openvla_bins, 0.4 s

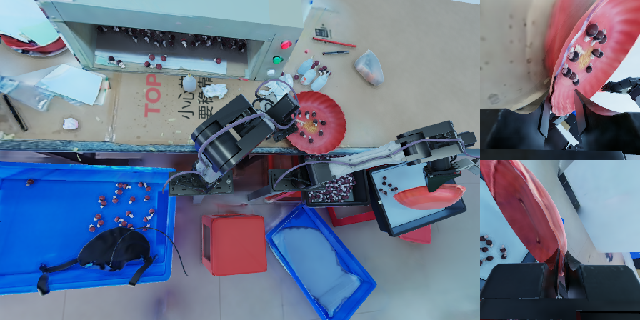R 739 114 943, 32 92 24, -38 36 -86, 6. L 183 -99 885, 47 -11 88, 76 -45 -46, 37. Camera 827, 19 -23 -95

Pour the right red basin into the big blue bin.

128 128 128 128 128 128 0 128 128 128 128 128 128 107
